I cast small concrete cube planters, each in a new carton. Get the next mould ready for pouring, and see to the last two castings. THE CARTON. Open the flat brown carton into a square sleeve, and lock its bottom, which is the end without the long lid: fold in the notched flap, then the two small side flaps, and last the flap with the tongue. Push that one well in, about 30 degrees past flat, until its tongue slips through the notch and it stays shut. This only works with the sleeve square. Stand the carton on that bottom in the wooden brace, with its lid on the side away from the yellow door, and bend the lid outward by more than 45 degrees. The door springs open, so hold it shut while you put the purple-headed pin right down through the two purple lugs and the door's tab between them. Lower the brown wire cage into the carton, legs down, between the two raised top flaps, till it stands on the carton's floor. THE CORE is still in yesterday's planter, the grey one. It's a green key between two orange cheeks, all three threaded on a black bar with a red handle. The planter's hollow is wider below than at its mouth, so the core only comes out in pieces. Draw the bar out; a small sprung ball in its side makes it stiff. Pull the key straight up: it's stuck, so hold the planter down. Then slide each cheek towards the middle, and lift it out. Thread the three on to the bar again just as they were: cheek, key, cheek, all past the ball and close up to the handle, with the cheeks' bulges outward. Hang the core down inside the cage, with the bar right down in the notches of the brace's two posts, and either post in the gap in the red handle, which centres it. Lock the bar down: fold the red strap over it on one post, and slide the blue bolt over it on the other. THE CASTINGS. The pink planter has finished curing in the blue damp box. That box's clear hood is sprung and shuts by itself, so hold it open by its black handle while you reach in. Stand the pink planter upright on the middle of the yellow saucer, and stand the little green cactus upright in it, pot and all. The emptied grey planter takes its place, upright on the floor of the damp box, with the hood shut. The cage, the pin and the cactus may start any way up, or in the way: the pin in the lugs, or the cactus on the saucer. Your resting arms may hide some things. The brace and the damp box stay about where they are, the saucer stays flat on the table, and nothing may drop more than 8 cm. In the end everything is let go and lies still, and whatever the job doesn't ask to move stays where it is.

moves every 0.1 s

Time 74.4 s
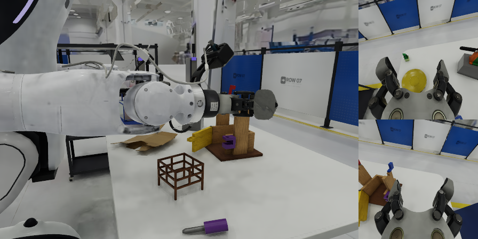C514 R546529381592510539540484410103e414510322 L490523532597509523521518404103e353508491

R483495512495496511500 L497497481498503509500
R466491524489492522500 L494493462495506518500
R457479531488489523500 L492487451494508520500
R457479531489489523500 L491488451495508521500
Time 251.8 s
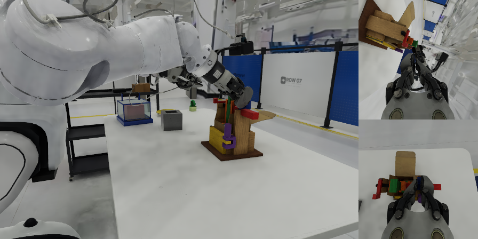C514 R547533411574564522530498405008e458501328 L522519439585522452528404507000e405489517

R496499499500500500523
R498499500500500500523
R499500500500500500517e497503502
hold
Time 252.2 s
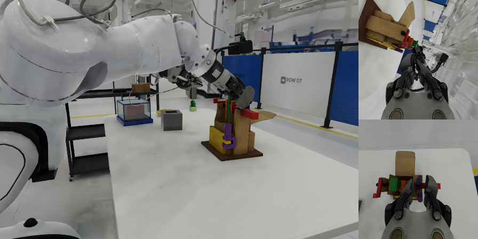C514 R547533410574563522530498404029e457501328 L522519439585522452528404507000e405489517

hold
hold
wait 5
R493494498 L494501514505502503514
R485487495 L488503528509504505507
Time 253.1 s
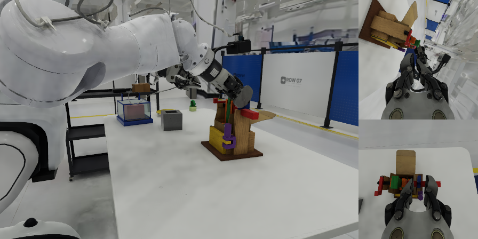C514 R545532410574564522530498405029e456501327 L520520442583526451532405503005e404487519

R482484494 L488500538511504505500
R480487501501500501500e490506498 L488500539512504505500
R479491506502499502500e488510505 L488499537512505505500
R478492510503498503500 L487501538512505505500
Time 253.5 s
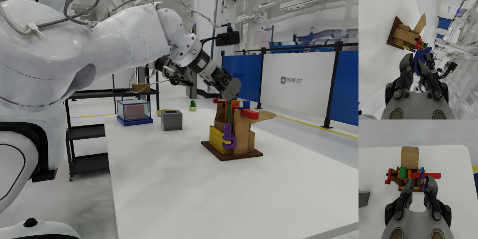C514 R536527410572565524531500405029e453503326 L515521455577541450539409485005e399479527

R478497516504498505500 L487501538512504505506e486484514
R477501524505497506500 L487501538512504505506e486486512
R474504529506496507500e487516521 L487500536511504504500
R475504528506496507500e484518524 L487501537512504505500
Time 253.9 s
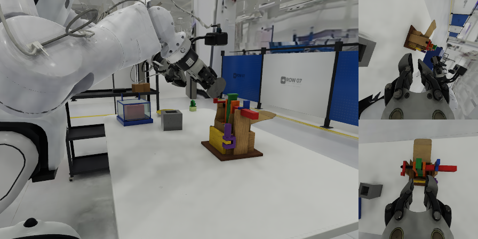C514 R526527420565569531535509407029e451506331 L509523469570554453544416468010e394472532

R474505528506496508500 L487500537512504505500
R476504526505496508500 L487499537511504505500
R475503528505496508500 L487500537512504505507
R476503528506496507500e486511522 L487501538512504505507
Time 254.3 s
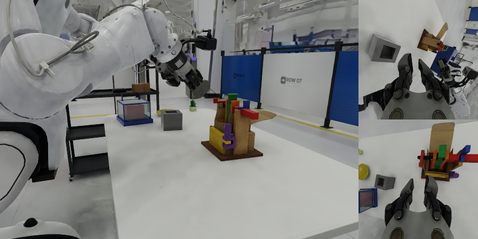C514 R516528432556573540539520410029e447510338 L503524483562567458547426452014e391465536

R475504528506496507500e483512523 L487500537512504505505
R475506526505497508500 L487500538512504505505
R476506526505497508500 L488500538511505505500
R474506528505496508500 L488501538512504505500e494491503
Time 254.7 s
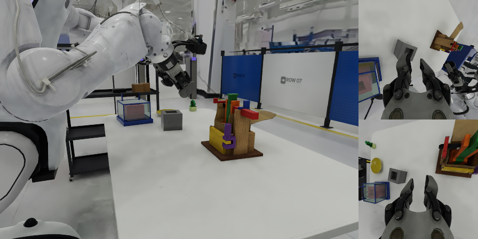C514 R505530443545574549541532414029e442514346 L497525497553578466548439437020e388460538

R475506528505496508500 L488500538512504505500e494492502
R475506528505497508500e484506521 L487500536511504505500
R475506527505497508500e481506522 L487501537511504505500
R474506527505496508500 L486500537511504505507
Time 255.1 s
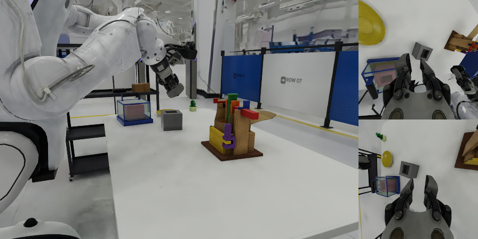C514 R495531455534575557541542419029e437516354 L491527511545586476547454425021e386456539

R476506526505496508500 L487500537512504505507
R475506527505496507500 L487500537512504506505
R475506527505496507500 L487500536511504506505
R474506528505496508500 L487499536511504505500
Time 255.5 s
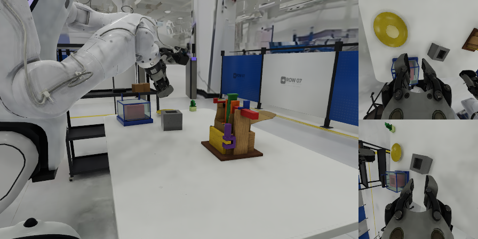C514 R484532466523573564541553426029e432516360 L485528525536593488545471415029e385453539

R475506527505497508500e483501519 L486500536512504505500
R474506527505496508500e482500519 L486500536512504505500
R475507527505496508500 L486500536511504505500
R476506527505497508500 L486501536511504505500
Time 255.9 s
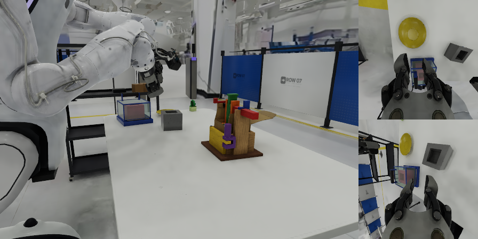C514 R474533477512569571539563432029e426516367 L479529539529596502540489409030e384451540

R475506527505497508500 L492500522507502503500e498503500
R474506527505496507500 L498499508e499504500
R474507527504496507500
R474507527504496508500 L499502500
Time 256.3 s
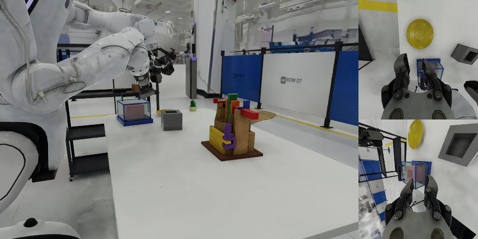C514 R464534488501564576535571439029e423515373 L478528543528596505539494408030e383451540

R474506527505496508500e500497510
R475506527505496508500e503497508
R486505516502498504500e507499503 Le501501500
R485504516502498504500
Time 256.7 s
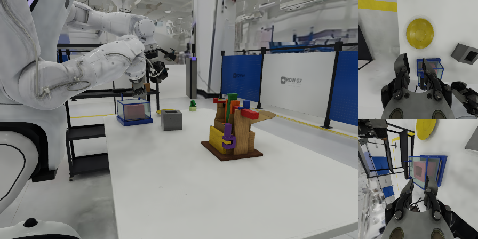C514 R456535496492559580531578445029e423514376 L478529543527596505540494408030e383451540

R490504511501498502500e506499502 Le500500500
R484504516503497504500
R492504511502499502500e507499502 Le500500500
R487504514502498504500
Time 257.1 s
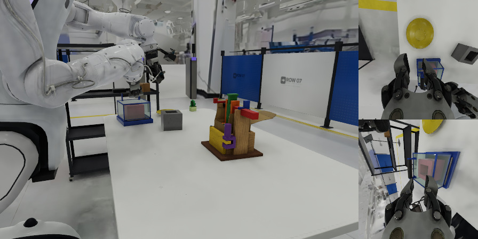C514 R450536502487555582529582450029e424513378 L478529543527596505540494408030e383451540

R491504511501498503500
R488503513502498504500
R489503513502499503500e507498504
R489504512502499503500e509498503
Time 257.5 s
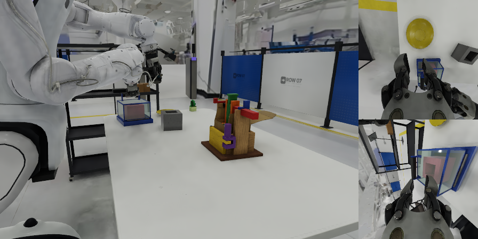C514 R445536508482551584525585453029e425512381 L478529543527596505540494408030e383451540

R491505509501498502500
R493504508
R495502507501499502500
R495501506e509499501
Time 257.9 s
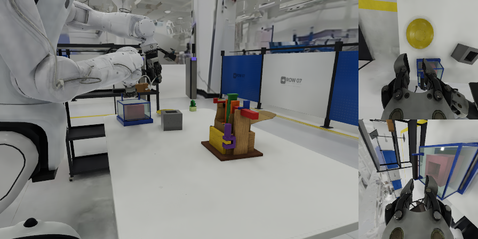C514 R442536511479549584524586456029e426512382 L478529543527596505540494408030e383451540

R496502505500500501500e511499500
R496503505500499500500
R496503505500499501500
R498502503
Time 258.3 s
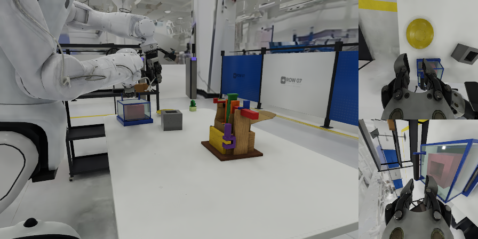C514 R440537513477549584523587456029e429511383 L478529543527596505540494408030e383451540

hold
hold
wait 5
R500499501501500500500e502500500
R499494504502499500500e507499500
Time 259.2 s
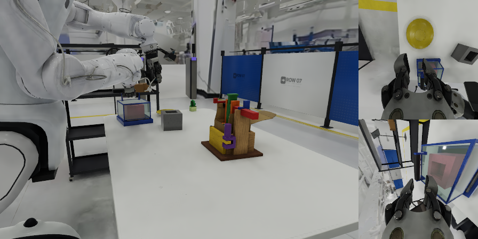C514 R440536513477548585523587457029e430511383 L478529543527596505540494408030e383451540

R497490506503498499500e514498499
R496485508504498498500e520497498
R495485508504498498500e525495498
R495486507503497498500e529493498
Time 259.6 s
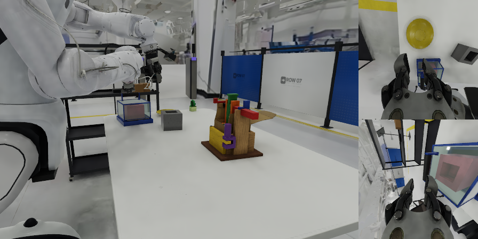C514 R438530516475543587524590463029e438509382 L478529543527596505540494408030e383451540

R496490504502497498500e531491497
R498496501e532489496
R500503498499499499500e533488495
R503506496497500499500e531486496
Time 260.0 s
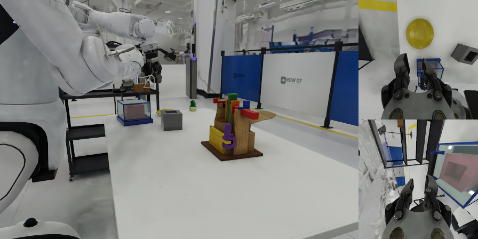C514 R437529517474542587524590464029e450505380 L478529543527596505540494408030e383451540

R507510494496501499500e529485496
R510513492495501499500e525486496
R511513492496501499500e521488496
R510511494497502499500e515490497
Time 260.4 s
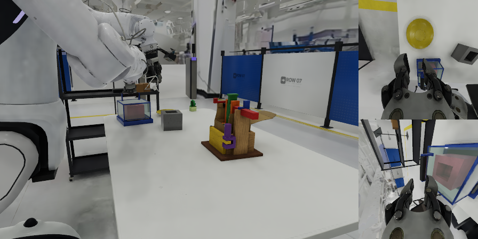C514 R441533514476546585522588458029e459500379 L478529543527596505540494408030e383451540

R507508495497502499500e509494498
R502503498e504497499
hold
hold
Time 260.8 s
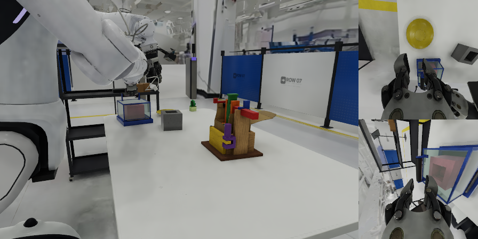C514 R443535514477548584522587456029e461499379 L478529543527596505540494408030e383451540

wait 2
R497504508500499499500
R495509516
R495511517
R499509510
